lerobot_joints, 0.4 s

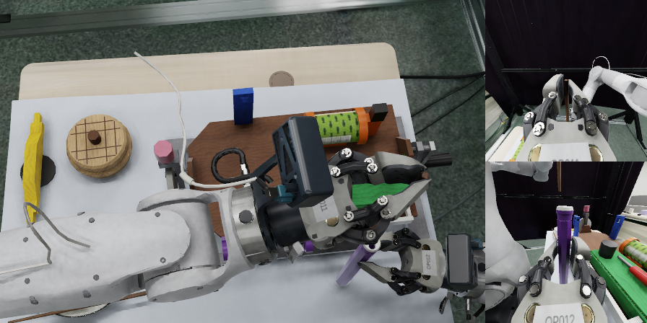R joints 10 -21 -64 -109 -45 -19 -63, 297 -125 209, 18 96 21, 98 -19 0, 23. L joints 4 -47 -5 -128 2 2 17, 296 -113 530, 12 -94 31, -99 -13 -1, 7. Camera 129 62 1014, 37 -3 -93, -7 -100 0
{"right_j1.pos": 9.9, "right_j2.pos": -20.7, "right_j3.pos": -64.5, "right_j4.pos": -109.3, "right_j5.pos": -45.4, "right_j6.pos": -19.1, "right_j7.pos": -63.4, "right_grip.pos": 18, "left_j1.pos": 4.0, "left_j2.pos": -46.6, "left_j3.pos": -5.3, "left_j4.pos": -128.4, "left_j5.pos": 2.2, "left_j6.pos": 2.2, "left_j7.pos": 16.9, "left_grip.pos": 5}

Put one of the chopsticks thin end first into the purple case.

{"right_j1.pos": 9.9, "right_j2.pos": -20.7, "right_j3.pos": -64.5, "right_j4.pos": -109.3, "right_j5.pos": -45.4, "right_j6.pos": -19.1, "right_j7.pos": -63.4, "right_grip.pos": 0, "left_j1.pos": 7.4, "left_j2.pos": -50.3, "left_j3.pos": -5.4, "left_j4.pos": -127.0, "left_j5.pos": 4.6, "left_j6.pos": 4.3, "left_j7.pos": 19.1, "left_grip.pos": 0}
